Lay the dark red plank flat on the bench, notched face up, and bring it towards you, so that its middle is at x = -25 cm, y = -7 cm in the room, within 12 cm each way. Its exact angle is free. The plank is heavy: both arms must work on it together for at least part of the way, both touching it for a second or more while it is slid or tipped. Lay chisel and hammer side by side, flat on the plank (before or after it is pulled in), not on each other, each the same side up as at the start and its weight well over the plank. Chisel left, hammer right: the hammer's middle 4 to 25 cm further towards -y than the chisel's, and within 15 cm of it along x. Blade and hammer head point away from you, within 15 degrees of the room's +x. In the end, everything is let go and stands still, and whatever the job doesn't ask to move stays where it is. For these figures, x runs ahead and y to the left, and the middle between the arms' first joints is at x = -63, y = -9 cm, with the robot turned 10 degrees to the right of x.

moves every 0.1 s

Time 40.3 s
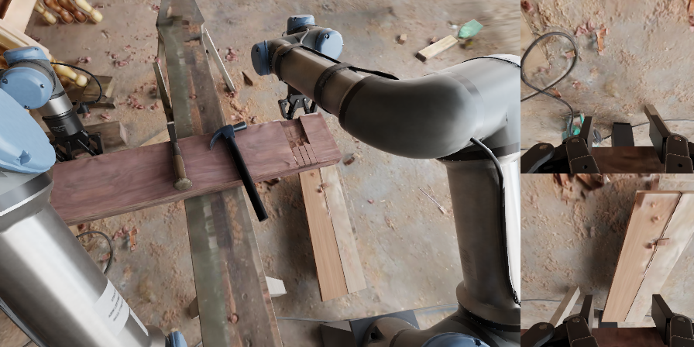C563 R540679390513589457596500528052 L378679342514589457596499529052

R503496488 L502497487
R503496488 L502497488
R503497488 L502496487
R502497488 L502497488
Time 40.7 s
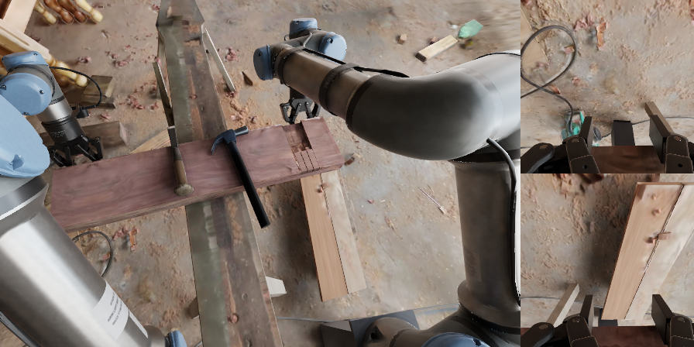C563 R541679386513589457596500528052 L379679338514589457596499529052

R503497488 L502497487
R503497488 L502497488
R503497488 L502497487
R503497488 L502497488
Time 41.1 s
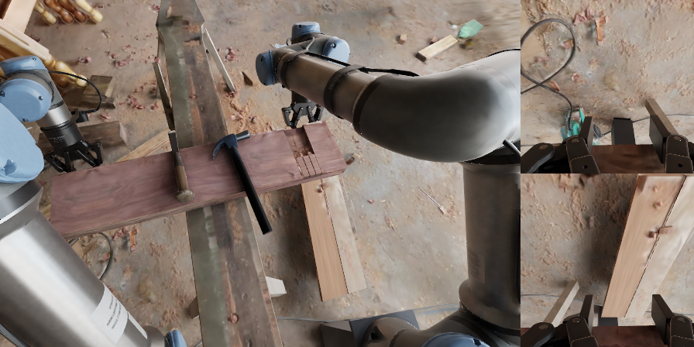C563 R543679381513589457596500528052 L381678333514589457596499529052

R503497488 L503497487
R503497488 L503497487
R503497488 L503497487
R503497488 L502497488
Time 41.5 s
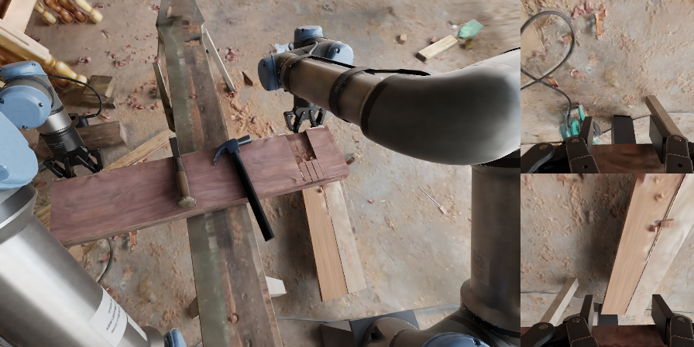C563 R544678377513589457596500528052 L382678329514589457596499529052

R503497488 L502497488
R503497488 L502497487
R503497488 L502498487
R503497488 L502498487
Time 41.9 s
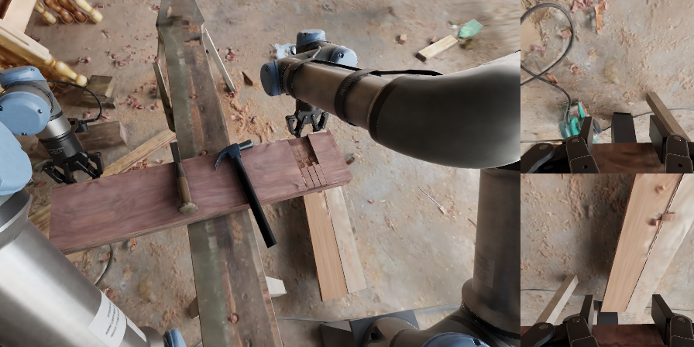C563 R545678373513589457596500528052 L383678325514589457596499529052

R503497488 L502498488
R503497488 L502497487
R503497488 L503497487
R503497488 L503497487
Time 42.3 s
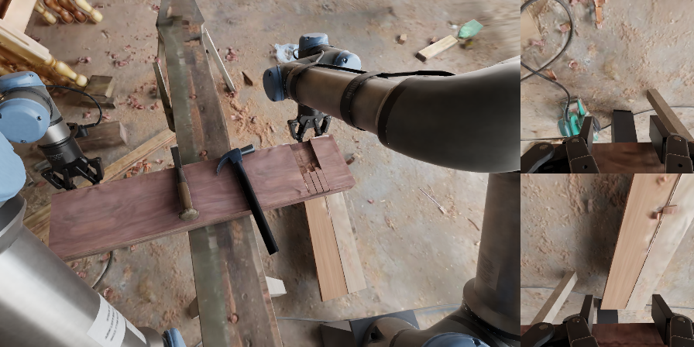C563 R547678369513589457596500528052 L385678320514589457596499529052

R503497487 L503498488
R501498492 L501498492
R500498496 L500498496
L499498499
